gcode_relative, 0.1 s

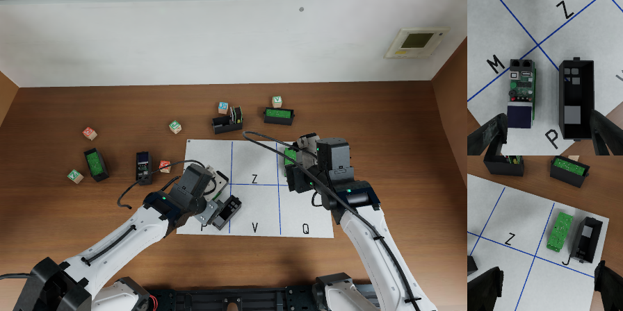R 316 -194 190, 62 17 -77, 27 -96 0, 79. L 257 51 101, 37 -32 -88, -66 -75 0, 68. Camera -6 -3 899, 45 -2 -89, -3 -100 0

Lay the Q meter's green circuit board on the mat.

T1 G91 G1 X0.0 Y0.0 Z0.0 A0.0 B0.0 C0.0 S79.6
T2 G91 G1 X6.8 Y6.5 Z-7.2 A0.4 B0.3 C0.1 S69.0
